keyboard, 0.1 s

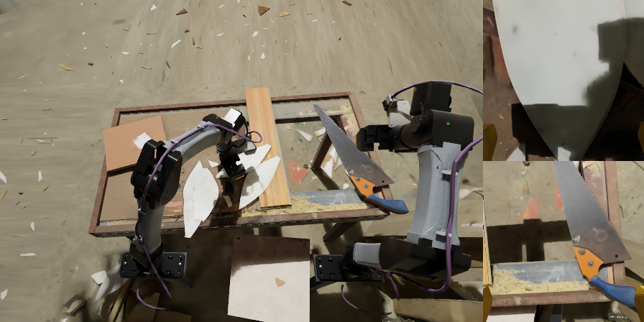R 368 620 408, -1 88 48, 100 1 1, 93. L -45 876 483, 18 98 2, 41 -5 -91, 93. Camera 922, -1 87 49, 100 1 0

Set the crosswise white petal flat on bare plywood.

L> d1 f2
